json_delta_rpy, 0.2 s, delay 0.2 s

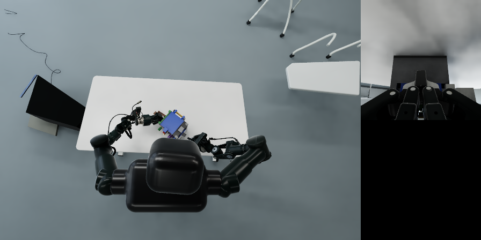R 275 -113 68, 44 56 -71, -79 62 0, 3. L 414 55 100, 27 -89 -37, 23 -31 92, 0. Camera 10 -45 1283, 31 0 -95, 2 -100 1

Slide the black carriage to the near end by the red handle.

{"left": {"position": {"x": 3.2, "y": 4.5, "z": -0.6}}}
